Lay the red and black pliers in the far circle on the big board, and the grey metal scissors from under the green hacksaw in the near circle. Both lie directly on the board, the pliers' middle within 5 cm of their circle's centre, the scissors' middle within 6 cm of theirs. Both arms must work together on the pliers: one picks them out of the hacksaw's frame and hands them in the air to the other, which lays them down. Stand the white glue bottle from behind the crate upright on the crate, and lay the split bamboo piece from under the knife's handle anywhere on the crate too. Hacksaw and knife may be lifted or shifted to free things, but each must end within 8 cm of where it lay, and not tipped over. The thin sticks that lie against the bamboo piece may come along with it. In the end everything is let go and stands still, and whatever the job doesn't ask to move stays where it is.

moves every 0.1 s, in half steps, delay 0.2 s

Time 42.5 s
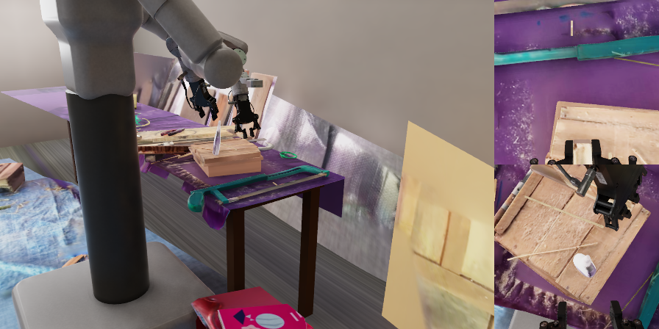C519 R471574586523589539581504441044e485522487 L502597605519591464409502458018e420500632

R508490497 L498546494
L496542501
Re519476509 L497530502
Re519476509 L500514503500500500517
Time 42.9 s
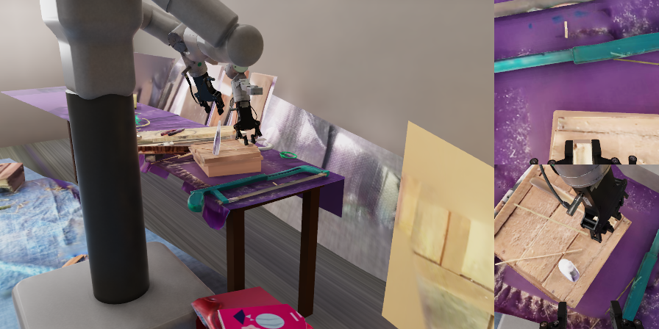C519 R475570584527588539581501442044e494512488 L503603603517591463407502462018e423503627

R507496503 L500506503500500500517
R504498502 L500502503503500500514
hold
hold
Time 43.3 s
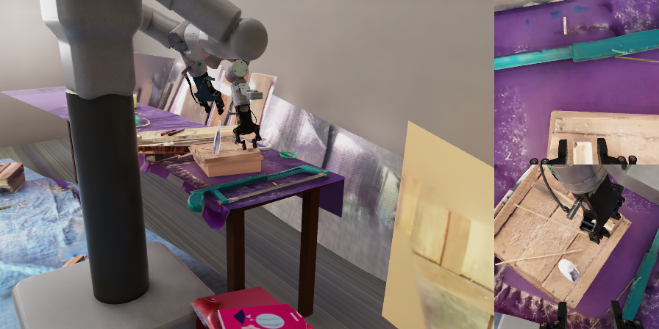C519 R475570584527588539581500442044e496510489 L503606603517591463407502462032e424505625

hold
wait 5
L500490500
L500482500
L496458505
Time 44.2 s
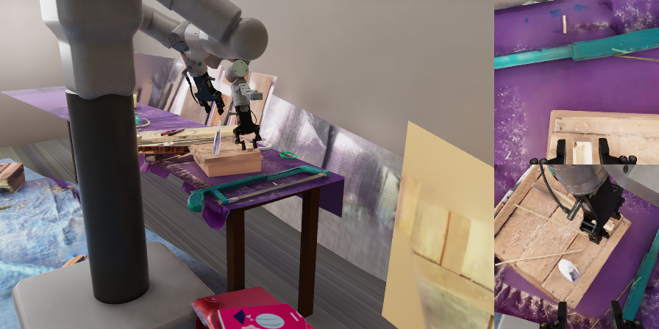C519 R475570584527588539581500442044e497509490 L503606603517592464407502462034e424504625

L494438509
L492430520
L486434525
L486452522
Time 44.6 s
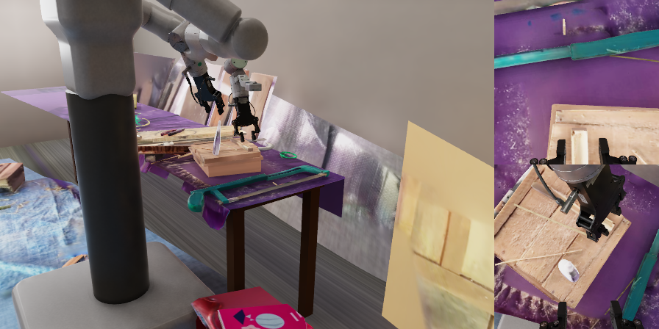C519 R475570584527588539581500442044e497509490 L501597604516592464407502462034e421500632

L493468515
L496484505
L498494501
hold
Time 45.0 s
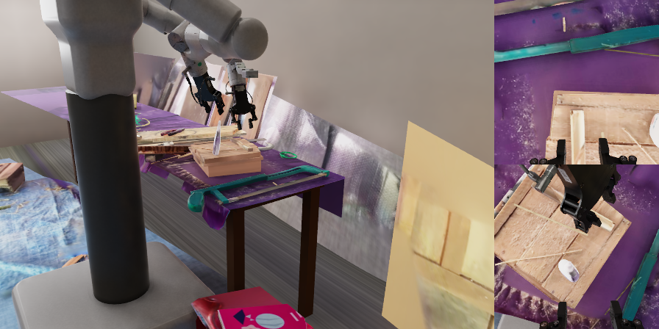C519 R475570584527588539581500442044e497509490 L499589608517592464407502463034e417495638

hold
hold
hold
hold
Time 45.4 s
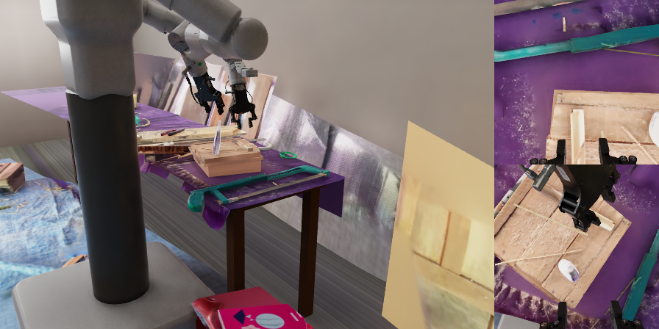C519 R475570584527588539581500442044e497509490 L499589608517592464407502463034e417494638

hold
hold
hold
hold
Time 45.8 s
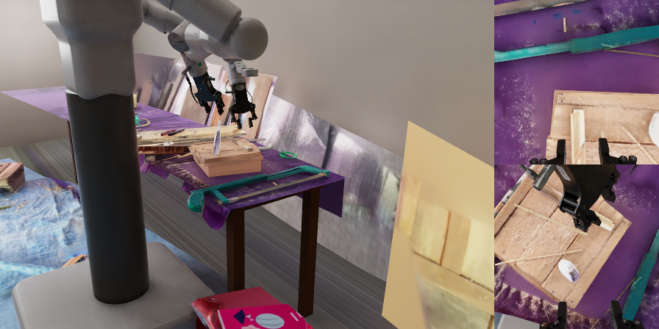C519 R475570584527588539581500442044e497509490 L499588608517592464407502462034e417494638

hold
hold
hold
hold
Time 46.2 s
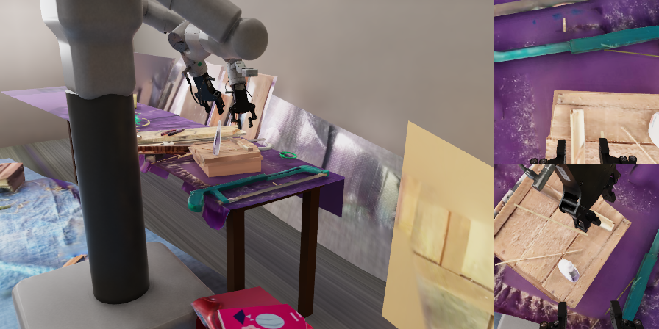C519 R475570584527588539581500442044e497509490 L499588608517592464407502462034e417494638

done
